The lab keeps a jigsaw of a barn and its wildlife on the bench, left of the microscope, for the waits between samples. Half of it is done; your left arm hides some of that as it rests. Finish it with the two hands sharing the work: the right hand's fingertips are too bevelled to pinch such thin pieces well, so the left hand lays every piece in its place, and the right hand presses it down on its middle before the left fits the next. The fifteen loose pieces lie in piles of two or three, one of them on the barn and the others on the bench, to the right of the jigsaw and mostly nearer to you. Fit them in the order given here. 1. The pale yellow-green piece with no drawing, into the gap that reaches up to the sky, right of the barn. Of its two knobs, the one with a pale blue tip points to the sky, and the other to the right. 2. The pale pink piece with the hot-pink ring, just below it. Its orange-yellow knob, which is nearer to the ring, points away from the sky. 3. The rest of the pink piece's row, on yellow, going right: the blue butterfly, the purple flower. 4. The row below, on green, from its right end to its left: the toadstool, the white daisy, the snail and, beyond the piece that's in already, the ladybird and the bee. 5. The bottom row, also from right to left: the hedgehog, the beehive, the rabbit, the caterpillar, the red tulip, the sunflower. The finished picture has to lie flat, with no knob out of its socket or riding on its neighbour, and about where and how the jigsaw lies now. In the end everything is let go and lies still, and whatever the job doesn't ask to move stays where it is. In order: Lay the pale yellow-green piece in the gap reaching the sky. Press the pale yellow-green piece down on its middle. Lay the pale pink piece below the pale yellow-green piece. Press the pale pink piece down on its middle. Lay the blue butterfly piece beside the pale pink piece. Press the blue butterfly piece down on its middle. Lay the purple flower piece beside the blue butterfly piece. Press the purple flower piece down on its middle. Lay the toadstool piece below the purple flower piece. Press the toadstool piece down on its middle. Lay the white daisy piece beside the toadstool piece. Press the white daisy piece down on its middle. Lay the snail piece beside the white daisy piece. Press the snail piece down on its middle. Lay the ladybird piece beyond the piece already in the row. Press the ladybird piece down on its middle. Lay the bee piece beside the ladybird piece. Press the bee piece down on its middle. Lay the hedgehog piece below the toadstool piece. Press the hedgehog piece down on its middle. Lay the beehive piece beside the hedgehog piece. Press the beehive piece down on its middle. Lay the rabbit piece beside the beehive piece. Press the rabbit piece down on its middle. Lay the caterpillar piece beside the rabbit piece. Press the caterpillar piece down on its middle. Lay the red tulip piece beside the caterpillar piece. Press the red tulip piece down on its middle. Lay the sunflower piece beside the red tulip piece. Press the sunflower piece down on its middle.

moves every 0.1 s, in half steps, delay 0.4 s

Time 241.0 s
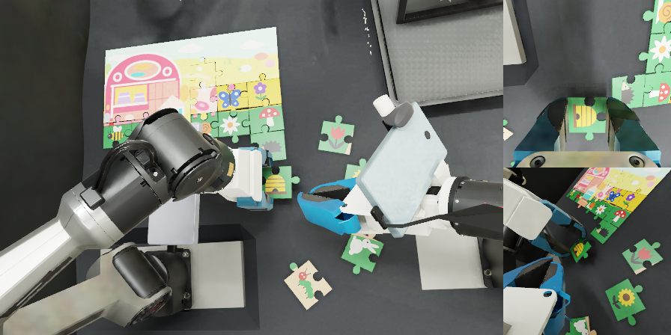C575 R491650273419556520551550569000 L474666282511599509501491600045

L498492512
L498492509
L498494509
L498494509
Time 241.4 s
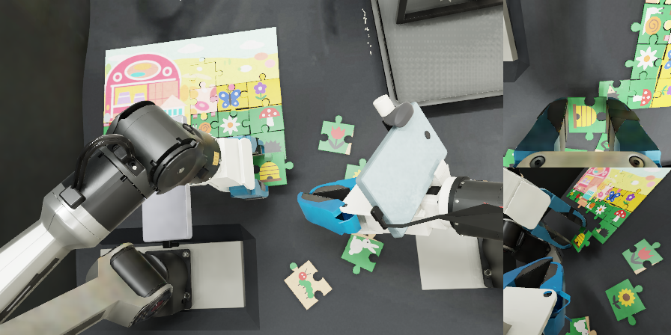C575 R491650273419556520551550569000 L473663286513598512493489599045

L498496506
L499496504
L499498504
hold
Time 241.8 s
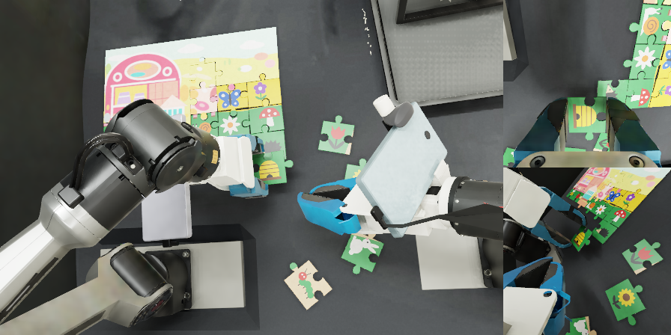C575 R491650273419556520551550569000 L473663286513598512492489599045

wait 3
R488508498502492488500 L487492513507500498500
R477516496505486478500 L474484525514500496500
R454534496509472464500 L441494542517500501500
R440552494514464452500 L415510552518502510500
R437570494516460446500 L420526546507502514500
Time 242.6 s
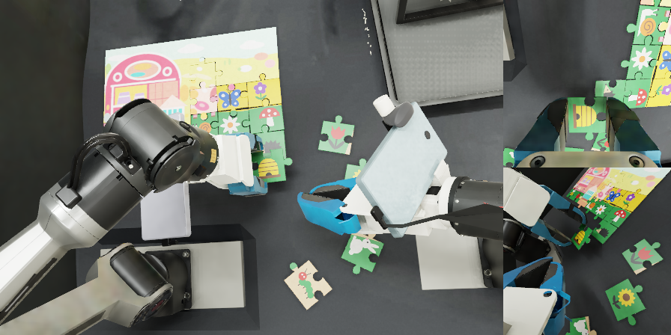C575 R491650273419556519551550570000 L472662287513598513492488599045

R441578495517460449500 L436532536497504516500
R459572499513470459500 L466538519487502513500
R473558498510476469500 L488540508481502510500
R487534497505486481500 L502534504481500507500
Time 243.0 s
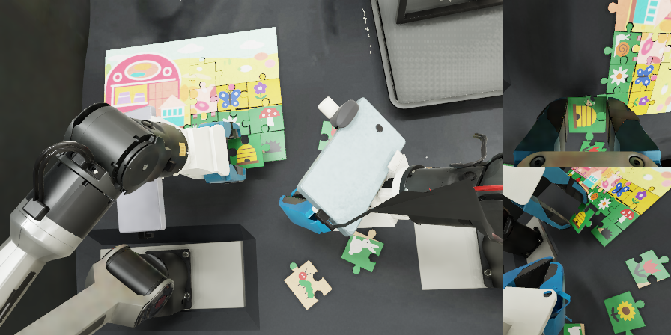C575 R484655273429570512550536579000 L462661293512597521491480598045

R497518497502492488500 L506528502481500505500
R501508498499498494500 L507522498485500503500
R503506497 L505520497486500501500
R503506497 L506516492489500501500
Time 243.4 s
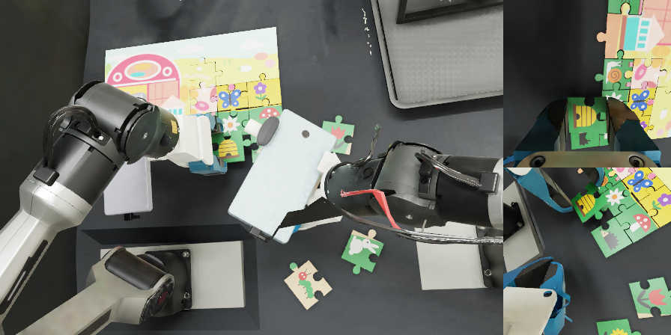C575 R477666273444583508542520588000 L456666296505599515493485599045

R503506497 L505512491490500499500
R501506498 L506508490493500499500
L505508491
L505508491
